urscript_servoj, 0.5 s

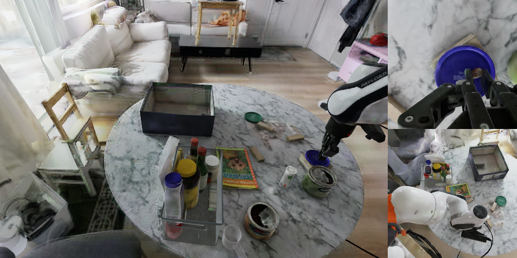R joints -8 20 -21 -128 15 147 -68, 468 -270 65, -2 0 -100, -46 89 1, 17. Camera 369 454 597, 59 -51 -63, -63 -78 5
servoj([-0.1408, 0.3561, -0.3665, -2.2350, 0.2567, 2.5578, -1.1880])
rq_move(205)

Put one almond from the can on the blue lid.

servoj([-0.1626, 0.3885, -0.3448, -2.2118, 0.2881, 2.5791, -1.2235])
rq_move(254)
